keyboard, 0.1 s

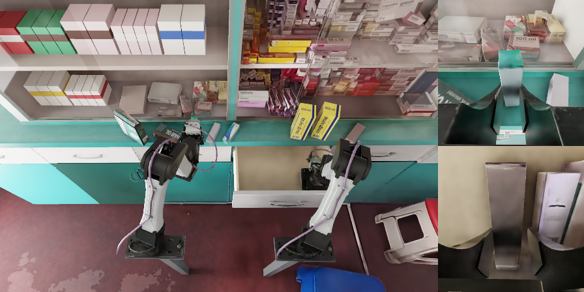R 424 1146 473, -2 92 39, 100 2 1, 50. L -117 919 665, 1 2 100, 100 0 -1, 24. Camera 1185, -1 85 53, 100 1 0

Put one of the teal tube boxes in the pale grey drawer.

R> r13 s1 x1 L> r9 s3 x7
